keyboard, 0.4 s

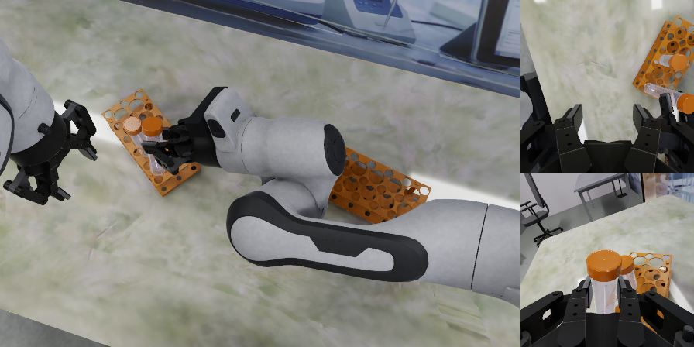R -178 712 348, -86 44 26, 41 29 86, 27. L -263 599 243, 4 100 -1, 45 -1 89, 58. Camera 872, 0 93 37, 100 0 0

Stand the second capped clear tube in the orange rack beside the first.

R> f2 w1 x26 L> a8 s8 j1
